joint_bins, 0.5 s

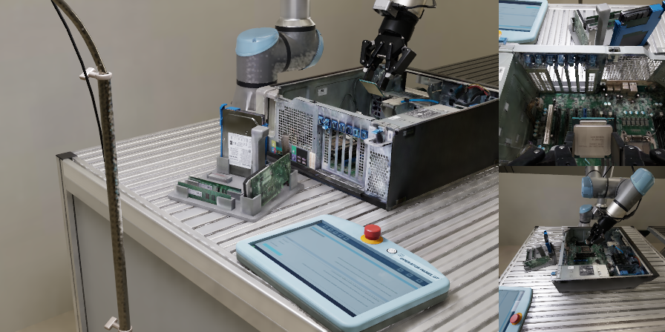R joints 87 -92 120 -120 -119 -94, 441 -20 197, 1 -50 -87, -100 -1 0, 42. Camera 1391 -1158 567, -72 59 -37, 63 78 0

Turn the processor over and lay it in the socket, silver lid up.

128 108 142 136 151 130 88
